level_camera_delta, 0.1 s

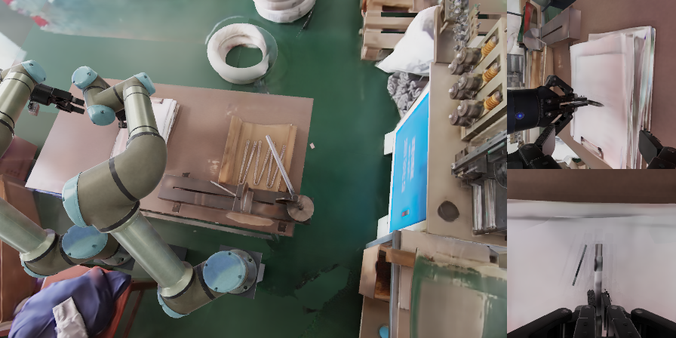R -612 1041 588, 9 100 -2, -17 0 -99, 9. L -792 948 616, 80 58 -13, -58 81 10, 87. Camera 1130, -11 94 33, 99 11 0

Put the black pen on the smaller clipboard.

R500507500500500500491 L500500500500500500501
